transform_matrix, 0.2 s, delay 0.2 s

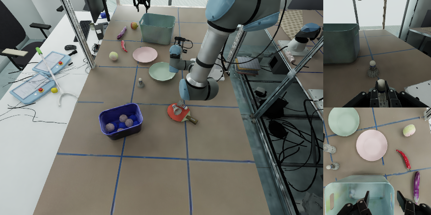R 558 -346 316, 0 -1 -100, 98 -19 0, 70. L 224 -120 108, -22 -81 -55, -96 26 0, 18. Camera 369 1119 988, 0 -58 -82, -100 -2 1
right matrix: 0.195 0.981 0.003 0.558 0.981 -0.195 -0.008 -0.346 -0.008 0.004 -1.000 0.316; gripper: 0.070
left matrix: -0.141 -0.965 -0.222 0.224 -0.531 0.263 -0.806 -0.120 0.836 0.004 -0.549 0.108; gripper: 0.018

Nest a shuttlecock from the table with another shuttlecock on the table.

right matrix: 0.195 0.981 0.002 0.558 0.981 -0.195 -0.007 -0.346 -0.006 0.004 -1.000 0.316
left matrix: -0.144 -0.963 -0.227 0.223 -0.530 0.269 -0.804 -0.119 0.836 0.004 -0.549 0.100; gripper: 0.053
